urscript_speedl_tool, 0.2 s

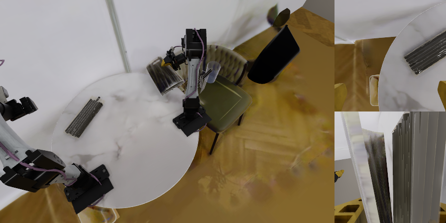R -18 769 768, -90 33 -29, 33 94 7, 37. L -573 577 323, -27 89 36, 81 1 59, 94. Camera 877, 0 86 51, 100 0 0

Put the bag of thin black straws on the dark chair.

speedl(in_tool([-0.001, -0.003, -0.001, -0.02, -0.01, 0.00]), a=5) # right
rq_move(255) # right
speedl(in_tool([0.000, 0.000, 0.000, 0.00, 0.00, 0.00]), a=5) # left
rq_move(0) # left
